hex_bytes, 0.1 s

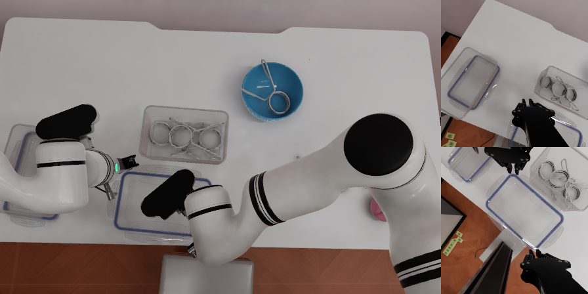R -3 769 -2, -1 100 -9, 77 6 64, 13. L -191 767 151, -1 98 20, 93 -6 36, 15. Camera 846, 3 97 25, 100 -3 0

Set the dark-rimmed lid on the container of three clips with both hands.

8618897A6800800800CC089A86B7D8800800800C66
